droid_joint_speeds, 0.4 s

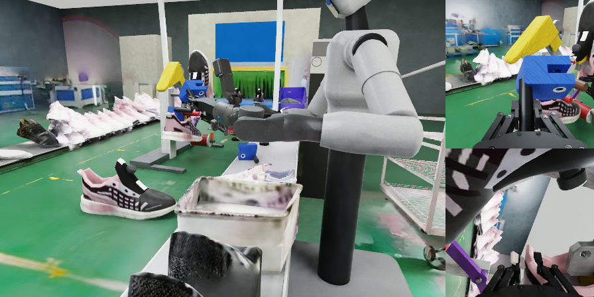R joints 26 10 -49 -85 -94 47 22, 609 -72 159, 100 -8 4, -2 28 96, 17. L joints 15 49 -11 -102 -56 -7 -34, 486 292 251, 80 -58 16, -59 -81 0, 17. Camera 146 1144 328, 27 -93 -25, -96 -28 1

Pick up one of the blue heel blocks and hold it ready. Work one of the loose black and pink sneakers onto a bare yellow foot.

[0.01, 0.01, -0.01, -0.01, 0.03, -0.07, -0.01, 0.77, 0.00, 0.00, 0.00, 0.00, 0.00, 0.00, 0.00, 1.00]
